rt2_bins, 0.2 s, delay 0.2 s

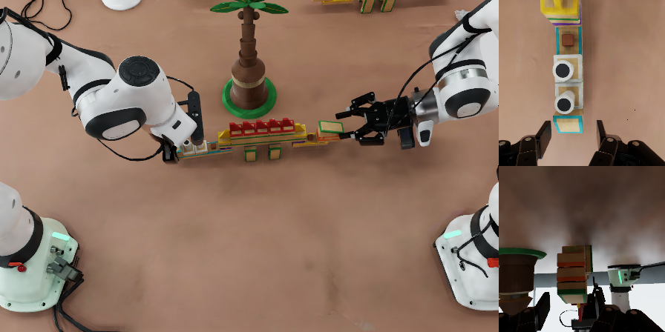R 282 -219 103, -6 94 -33, -100 -6 1, 55. L 231 207 78, 2 0 -100, -99 -14 -2, 55. Camera -236 -6 1048, 40 2 -92, 0 -100 -2

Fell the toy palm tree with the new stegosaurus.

0 127 130 127 128 128 128 98 128 128 126 128 128 128 99
